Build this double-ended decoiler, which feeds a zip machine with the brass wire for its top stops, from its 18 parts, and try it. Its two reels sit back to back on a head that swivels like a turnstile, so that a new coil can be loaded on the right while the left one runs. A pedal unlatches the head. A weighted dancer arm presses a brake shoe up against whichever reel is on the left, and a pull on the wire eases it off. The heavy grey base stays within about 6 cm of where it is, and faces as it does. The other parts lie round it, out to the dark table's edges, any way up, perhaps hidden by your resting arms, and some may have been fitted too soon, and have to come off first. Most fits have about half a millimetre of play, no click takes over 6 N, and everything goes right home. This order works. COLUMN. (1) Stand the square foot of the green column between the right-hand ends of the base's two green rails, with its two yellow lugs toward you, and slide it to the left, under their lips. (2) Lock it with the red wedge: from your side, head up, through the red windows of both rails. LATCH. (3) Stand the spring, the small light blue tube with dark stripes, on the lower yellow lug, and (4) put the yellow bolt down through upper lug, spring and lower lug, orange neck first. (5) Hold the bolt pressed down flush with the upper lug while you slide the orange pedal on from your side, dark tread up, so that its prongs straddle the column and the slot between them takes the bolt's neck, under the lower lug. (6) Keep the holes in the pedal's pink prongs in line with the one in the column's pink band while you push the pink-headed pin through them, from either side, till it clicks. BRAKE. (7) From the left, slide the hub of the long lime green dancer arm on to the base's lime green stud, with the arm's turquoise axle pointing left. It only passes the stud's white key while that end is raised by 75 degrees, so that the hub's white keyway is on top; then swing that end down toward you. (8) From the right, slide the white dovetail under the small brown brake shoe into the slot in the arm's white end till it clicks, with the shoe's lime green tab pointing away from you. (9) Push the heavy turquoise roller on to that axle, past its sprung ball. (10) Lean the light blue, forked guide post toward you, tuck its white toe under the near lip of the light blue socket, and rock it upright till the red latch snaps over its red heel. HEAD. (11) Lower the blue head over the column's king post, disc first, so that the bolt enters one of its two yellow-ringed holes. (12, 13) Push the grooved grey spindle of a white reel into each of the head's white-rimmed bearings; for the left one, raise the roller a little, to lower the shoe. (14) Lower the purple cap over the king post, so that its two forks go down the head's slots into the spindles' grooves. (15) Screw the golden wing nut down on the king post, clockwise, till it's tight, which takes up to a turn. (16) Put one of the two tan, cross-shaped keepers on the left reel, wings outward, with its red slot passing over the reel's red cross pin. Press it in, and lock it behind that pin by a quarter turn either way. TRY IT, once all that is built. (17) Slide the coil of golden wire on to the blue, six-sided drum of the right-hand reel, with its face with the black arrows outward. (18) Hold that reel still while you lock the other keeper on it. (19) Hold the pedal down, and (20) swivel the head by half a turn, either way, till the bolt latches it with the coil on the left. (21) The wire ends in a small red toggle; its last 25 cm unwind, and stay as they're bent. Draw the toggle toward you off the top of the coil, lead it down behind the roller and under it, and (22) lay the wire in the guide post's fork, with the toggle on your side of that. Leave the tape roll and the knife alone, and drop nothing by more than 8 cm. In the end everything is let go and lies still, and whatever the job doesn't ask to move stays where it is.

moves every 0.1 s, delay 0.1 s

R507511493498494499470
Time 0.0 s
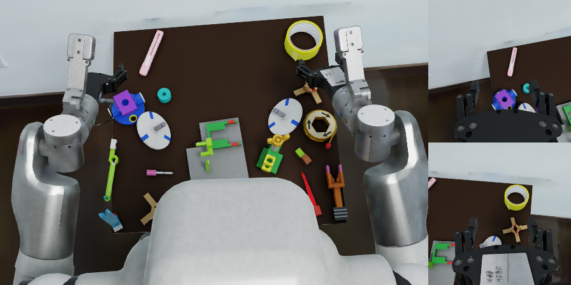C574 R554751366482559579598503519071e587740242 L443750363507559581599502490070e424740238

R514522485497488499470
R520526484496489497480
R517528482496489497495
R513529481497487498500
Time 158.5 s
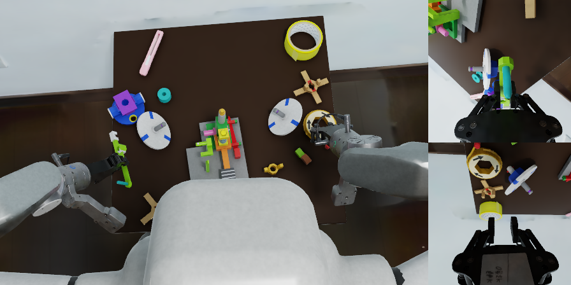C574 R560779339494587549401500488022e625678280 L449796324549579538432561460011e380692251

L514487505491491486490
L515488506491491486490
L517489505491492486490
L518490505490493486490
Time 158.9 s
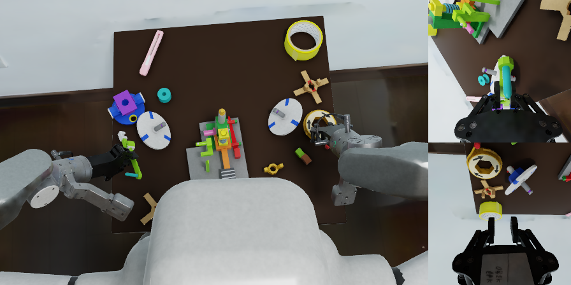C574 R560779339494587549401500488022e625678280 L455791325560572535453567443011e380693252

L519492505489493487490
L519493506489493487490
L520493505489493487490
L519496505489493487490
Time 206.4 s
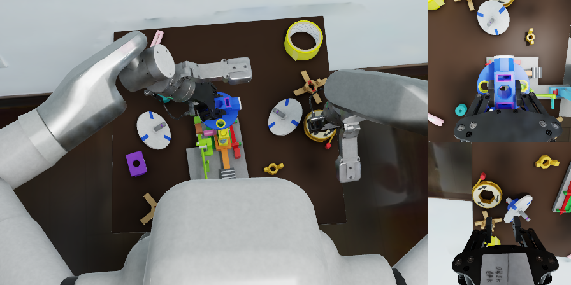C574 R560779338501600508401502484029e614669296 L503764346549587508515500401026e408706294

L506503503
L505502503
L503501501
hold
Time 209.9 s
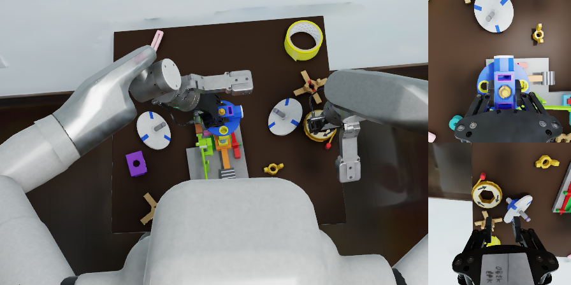C574 R560779338501600508401502484029e614669296 L505781347550586507514500401026e411711293

L499504500
L500504500
L500506500
L500506500
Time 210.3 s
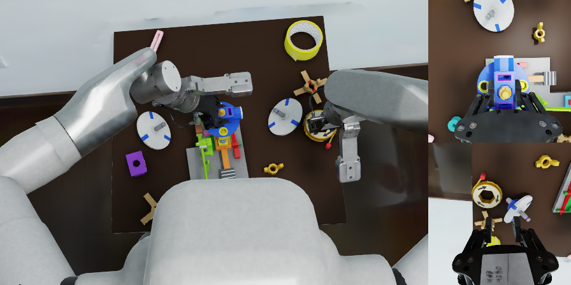C574 R560779338501600508401502484029e614669296 L505783347550586507514500401026e412711293

L500503500
hold
hold
hold
L500501500500501500514
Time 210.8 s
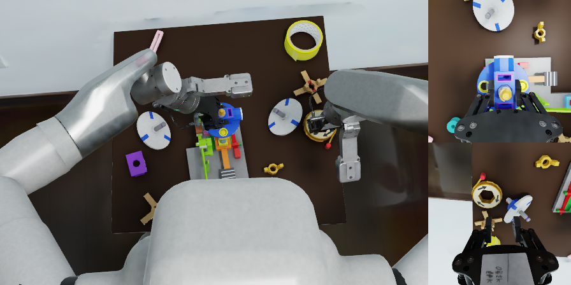C574 R560779338501600508401502484029e614669296 L505783347550586507514500401026e412712293

L500501500500501500513
L499500500500500501510
hold
hold
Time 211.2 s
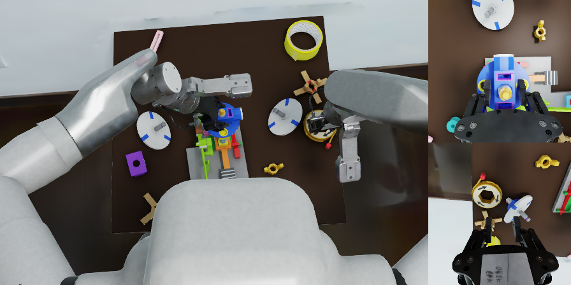C574 R560779338501600508401502484029e614669296 L505784347549587507514500401037e412711293

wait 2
L494488499
L487477498
L475478502505504499500
L469485503509508499500
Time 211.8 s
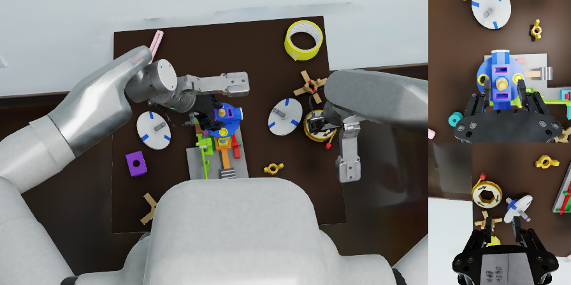C574 R560779338501600508401502484029e614669296 L501777346551586508510503401038e407708291

L465497503511510500484
L468503502512512500484
L467505501512512501490
L467502501513512501500
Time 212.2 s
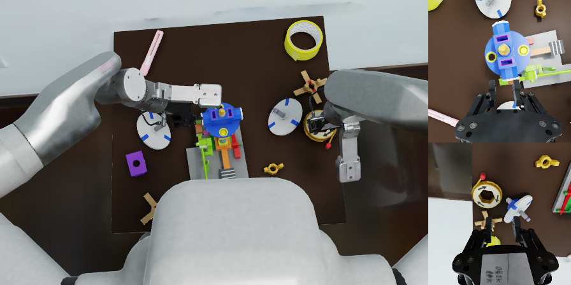C574 R560779338501600508401502484029e614669296 L490776347552584513495519402024e398703285

L467501502513511501500
L467501502513511501500
L467502501513511501500
L467503500513511502500
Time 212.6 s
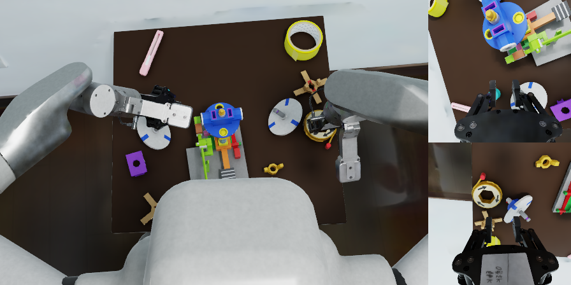C574 R560779338501600508401502484029e614669296 L477776348555581521477539411023e390698278

L468505500513511502500
L469507501513511502500
L468513501513510503500
L469517501513510503500
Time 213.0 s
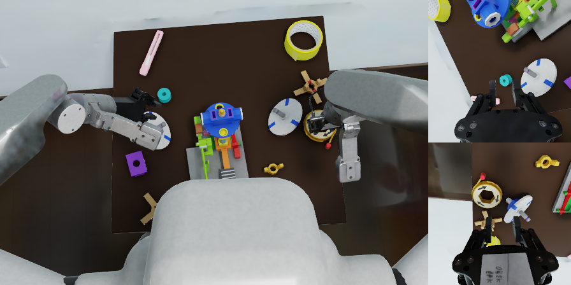C574 R560779338501600508401502484029e614669296 L466777348557577528460555427023e385695271

L473522500513510503500
L476525500513510503500
L481528498512510503500
L482530499513510504500
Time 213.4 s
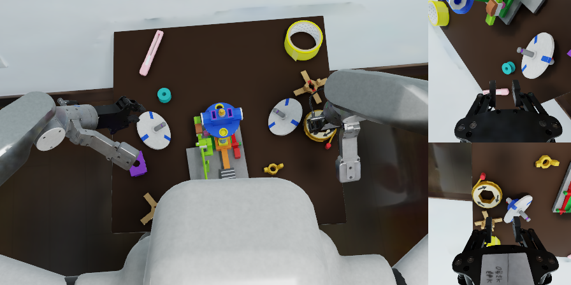C574 R560779338501600508401502484029e614669296 L457785349559573534447567448023e384695268

L488528499512509504500
L491525498509507503500e504513497
L494520499508505502500e504513497
L496511500504502501500
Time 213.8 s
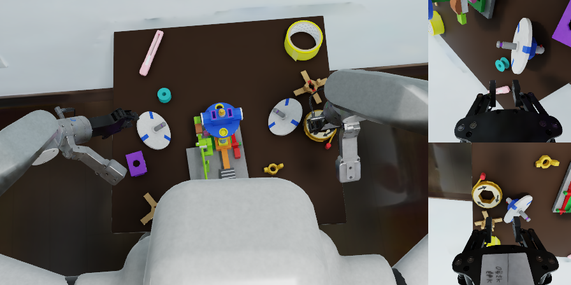C574 R560779338501600508401502484029e614669296 L452795349560570539437571468023e385699267

L497509500503502501500
L497509501505503501500
L496511500504502502500
L497510499503502502500
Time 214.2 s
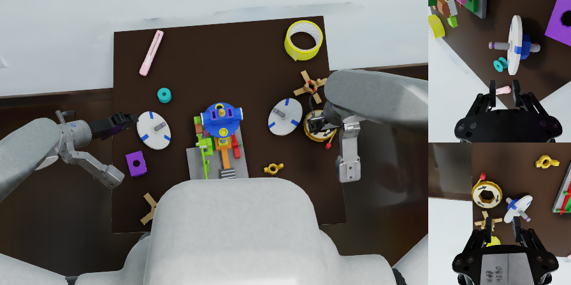C574 R560779338501600508401502484029e614669296 L451799349560569541434571476023e387701267

L498509500503502501500
L497509500503502501500
L497509500504502501500
L497506499
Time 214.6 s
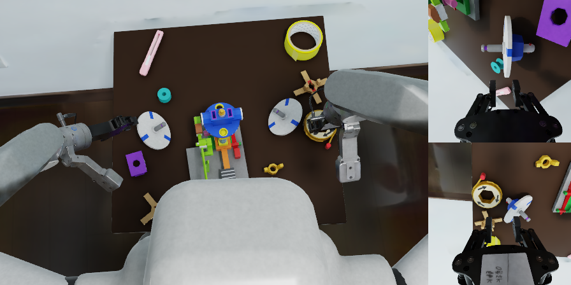C574 R560779338501600508401502484029e614669296 L451802349560568542433572482023e387703268

L498504498
L498502500
L498501500
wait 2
L505507504
L509512507499501500500
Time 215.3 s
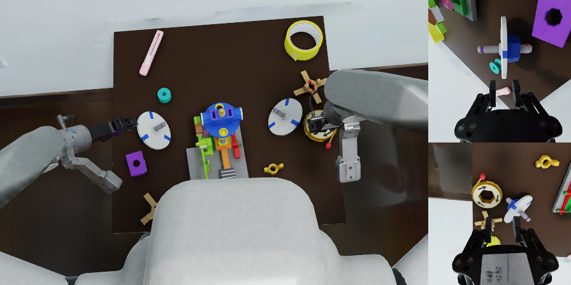C574 R560779338501600508401502484029e614669296 L451804350560567543432571483023e389704269

L510511506
L507508506
L507507506
L506506505
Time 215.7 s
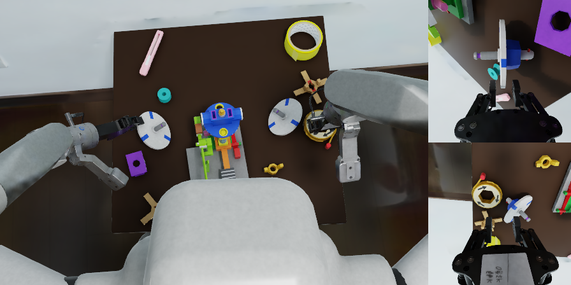C574 R560779338501600508401502484029e614669296 L454807351561568541432571483023e391707271

L505505504499501500500
L504505504
L504504505
L505504504
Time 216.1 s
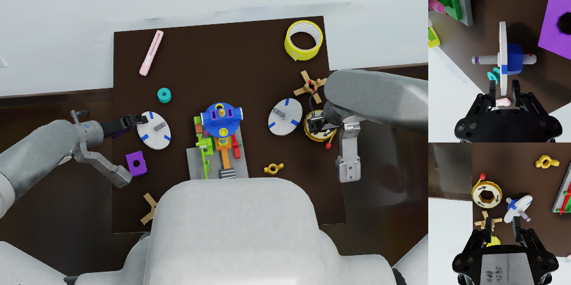C574 R560779338501600508401502484029e614669296 L456810353561568540432571483023e394709274

L504503503
L502501502500500500477
L500500501500500500477
L500500501500500500489
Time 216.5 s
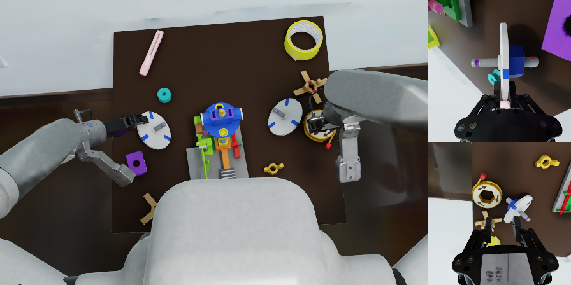C574 R560779338501600508401502484029e614669296 L457811354561568540432571483009e395710274

L500500501500500500495
L500500501500500500495
L500500500500500500495
L499500500
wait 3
L504487499500500505495
L508475498500501509495
L515468498500502512495
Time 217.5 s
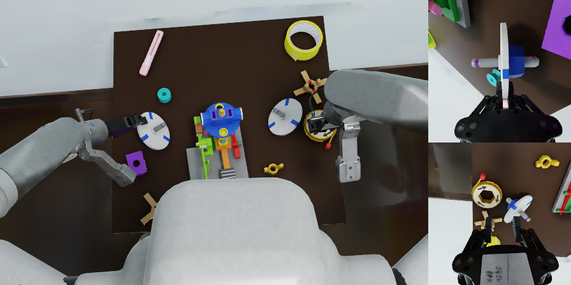C574 R560779338501600508401502484029e614669296 L458809353557572539428567482006e394708274

L518468499499502515495
L522467498499502516495
L522468499500502516495
L523468499499503515495
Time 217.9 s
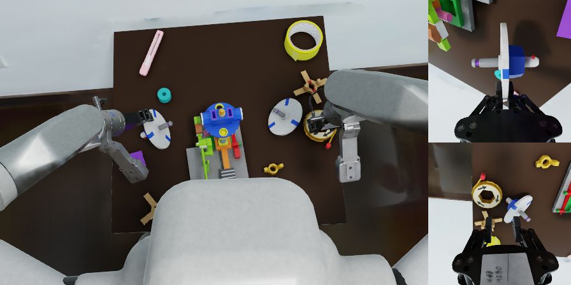C574 R560779338501600508401502484029e614669296 L462798351538585536413546481006e392703276

L524469498498504515495
L523469499499504516495
L524469499499503516495
L524470498498503515495
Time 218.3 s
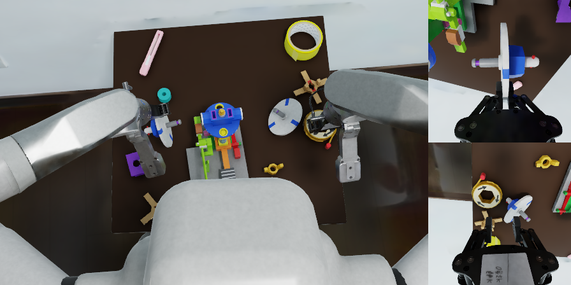C574 R560779338501600508401502484029e614669296 L469787350516594530404522482006e397702285

L523471497497504515495
L519481499498503510495
L515492502500502504495e515486519
L508498501e510483515
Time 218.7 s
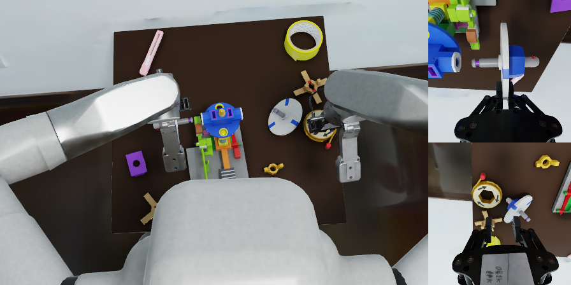C574 R560779338501600508401502484029e614669296 L477779349500597526401504485006e407701296

L506497502500501503495
L507498501500501503495
L507498500
L503499500e505486509
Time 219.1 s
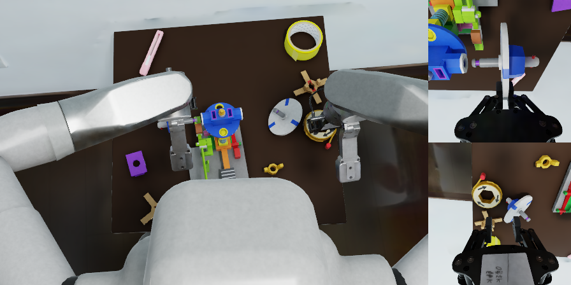C574 R560779338501600508401502484029e614669296 L479778349497597525401500487006e410696301

Le503486507
L499498503
hold
hold
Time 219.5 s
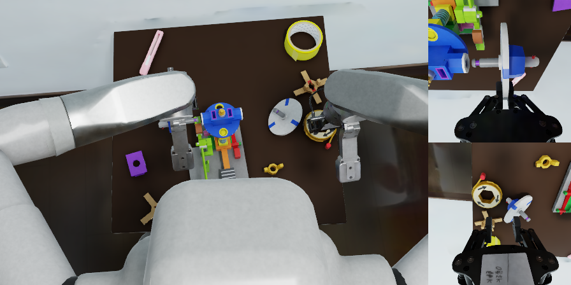C574 R560779338501600508401502484029e614669296 L479778350497597526401500487006e411693303

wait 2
L502499500
L504499500500500501495
L505499500e509486509
L506500500e509482511
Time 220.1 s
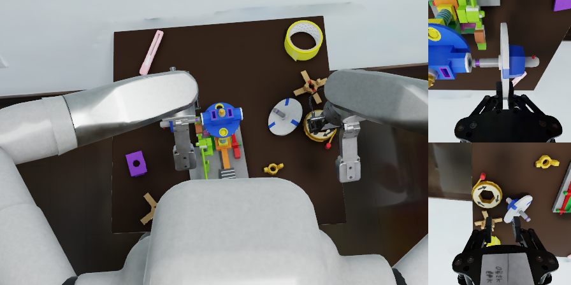C574 R560779338501600508401502484029e614669296 L481778349497597525401500486006e412693303

L504499504
L505500502
L506500501
L506500501e510484509
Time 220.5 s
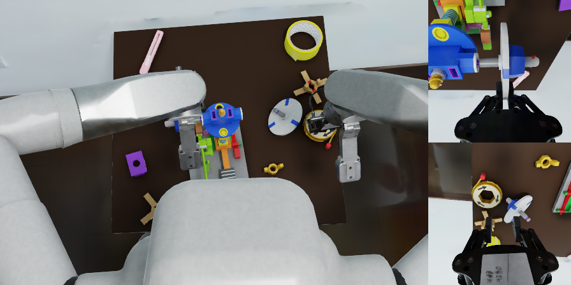C574 R560779338501600508401502484029e614669296 L483778350496597526401500487006e415689307

L505500501e510480510
L504499503
L505499502
L505500501
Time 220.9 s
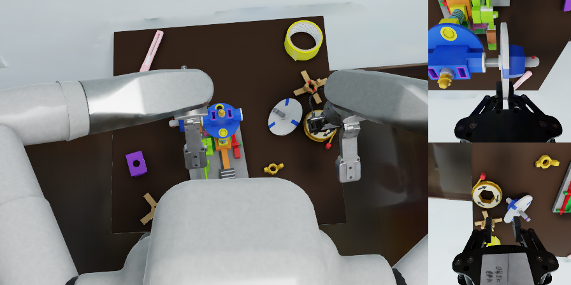C574 R560779338501600508401502484029e614669296 L486778350496597525401500487006e419684309

L505500501e510487506
L507500501e512484507
L504499502
L503499502
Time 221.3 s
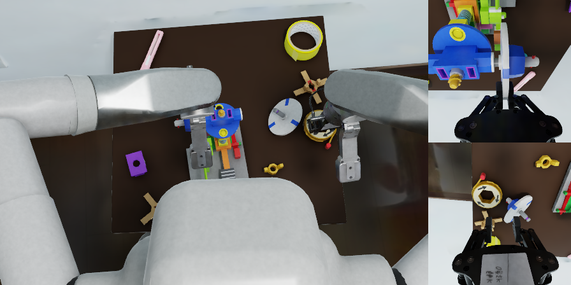C574 R560779338501600508401502484029e614669296 L488778350496597525401500487006e422681311

L504500501
L505500501e510489505
L505500501e511487505
L502499502
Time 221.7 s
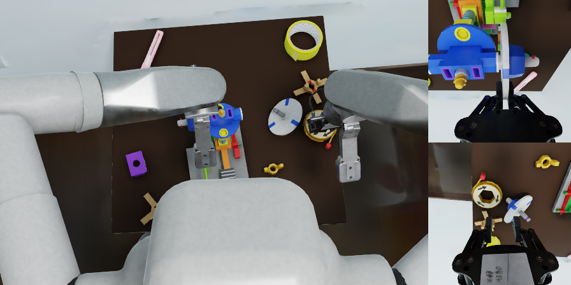C574 R560779338501600508401502484029e614669296 L490778351496597525401500486006e424679312

hold
hold
hold
R500508507501504506487 L501500500500500500514
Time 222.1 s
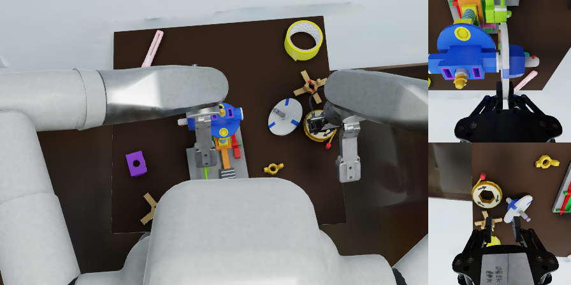C574 R560779338501600508401502484029e615670295 L490778351496597525401499486006e425677313

R499515514503508513487 L501500500500500500513
R502519515504510514491 L501489497500500500510
R502520514503509514500 L500477494e499478500
R502519512502508514500 L494471490500499499500e490472497
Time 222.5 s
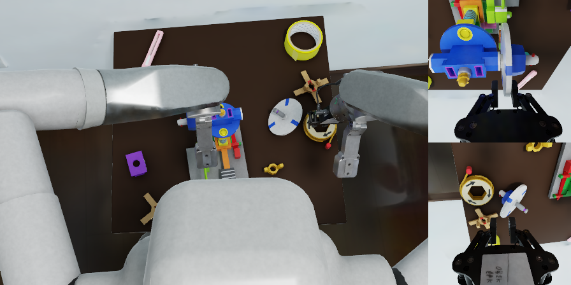C574 R558785344481597514402482494017e617674292 L491774349496597525401500486017e424675312

R503517512502508513500 L484472488501498499500
R502513509501506509500 L483480488
R502513508501506508500 L480493486500498499500
R500513510501506510500 L474503483500496498500e478489489
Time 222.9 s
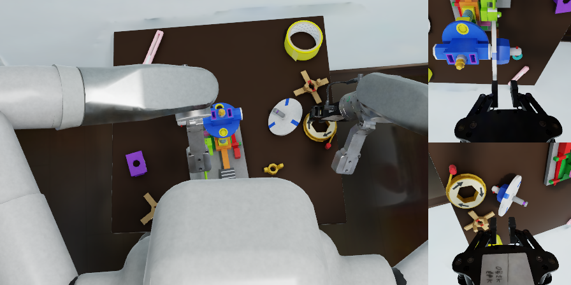C574 R558791349467592519406466503017e618678291 L486766344497597526401502484017e417667310

R501514509500505510500 L469508481499495498500e477489488
R501514510501505510500 L468510481499496499500
R501514510501506510500 L468512481499496499500
R501515508500505509500 L470513481499496499500
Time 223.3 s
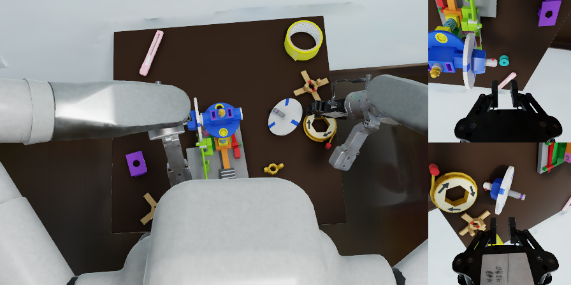C574 R558795353455587522412453509017e617682291 L475769338499597525403505478017e409665305

R500514509499505510500 L471514481499495498500
R500514509499505511500 L471514479498495498500
R501514509500505509500 L472513480498496499500
R502510504499503505500 L482509487
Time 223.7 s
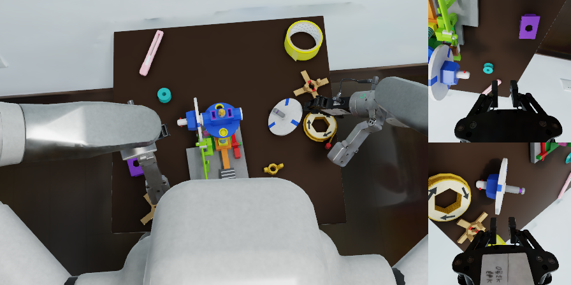C574 R557800358443578526423439516017e615688293 L463774330500597525404507472017e399667297

R500508503499502505500 L486507489499498499500e483512484
R499507505500502506500 L486506489499498498500e481514482
R500508503500502505500 L486507488498497499500
R500506503499502504500 L489505491
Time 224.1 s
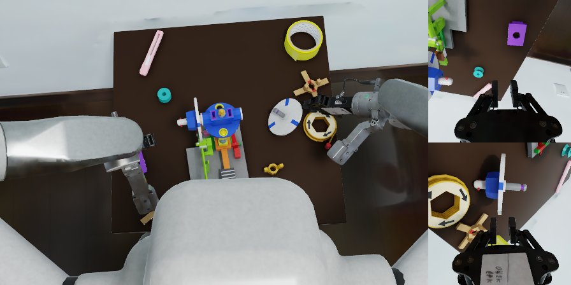C574 R557802360439574527427434518017e613692294 L458776327501597524405508469017e393670291

R500505502499501503500 L491505492500498499500
R499504502 L492504493e490509487
R499504501500501502500 L493504493e491510488
R499503502500501503500 L494503494
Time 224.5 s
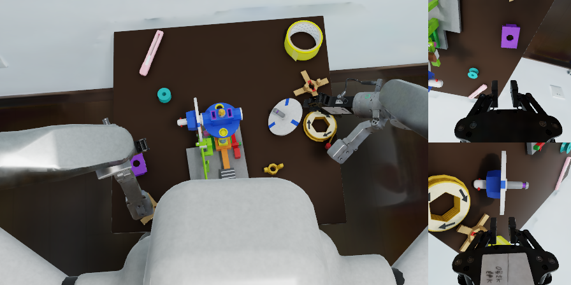C574 R557804361436572528430431519017e611694295 L455778325501597525406509468017e390671287

R500504501499501503500 L494503494499499500500
R499504501 L494503495
R499503500 L496502495
L498501497e497504495
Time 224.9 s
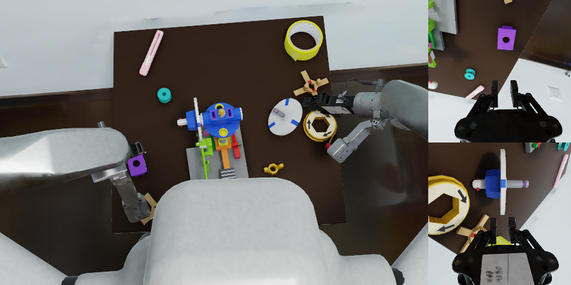C574 R557805361435570528432429520017e610696295 L453778323501597524406510466017e388673284

L499501498
L500501498
hold
hold
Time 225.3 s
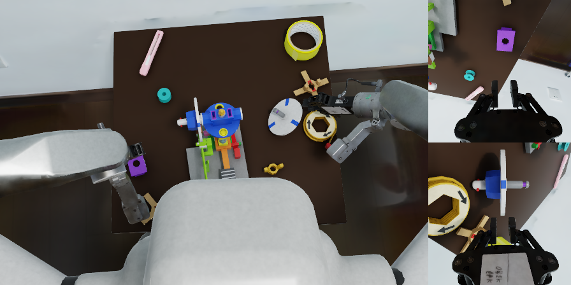C574 R557805361434570528433429520017e609697296 L453779322501597524406509467017e388674284

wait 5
R494506503
R490511505
R489511504
R492509503
R493508503
